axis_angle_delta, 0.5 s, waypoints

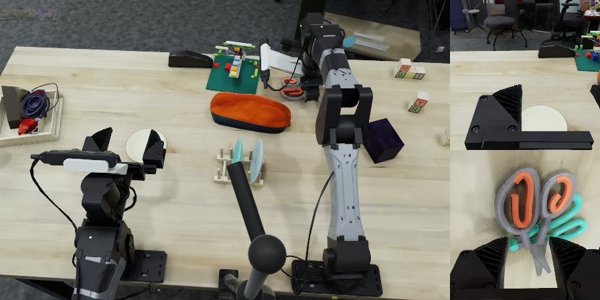R 568 -216 26, 25 -10 -96, 97 8 24, 54. L 262 248 180, 100 0 -3, 0 -100 -2, 93. Camera -204 -6 872, 53 3 -85, 6 -100 0

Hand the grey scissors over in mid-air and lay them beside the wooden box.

right position: 0.3 -0.2 -0.7; rotation: 0.02 -0.09 1.00 0.5; gripper: 0.0
left position: 0.0 0.0 0.0
